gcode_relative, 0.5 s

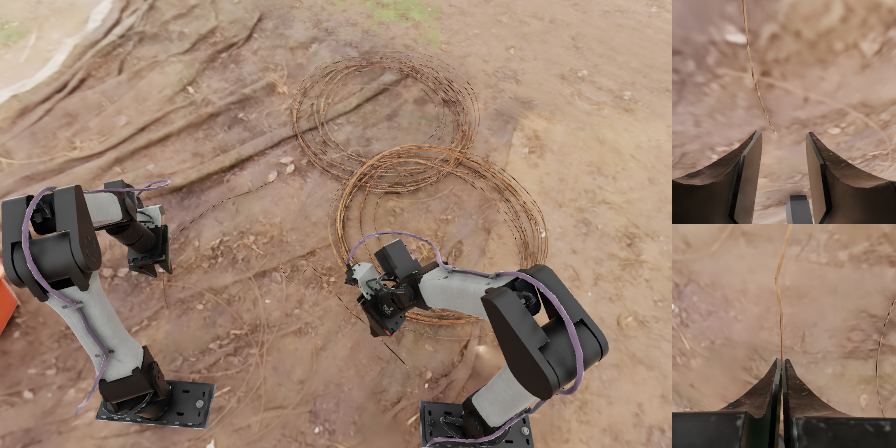R 183 -114 303, -3 47 -88, 80 -52 -30, 1. L 300 414 281, 13 -9 -99, 22 -97 12, 36. Camera -102 -26 1157, 55 2 -84, 7 -100 3

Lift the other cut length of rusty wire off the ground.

T1 G91 G1 X-22.6 Y-61.1 Z-9.5 A9.6 B10.3 C22.3 S0.0
T2 G91 G1 X5.8 Y3.2 Z-0.8 A0.8 B-1.2 C-0.1 S35.6
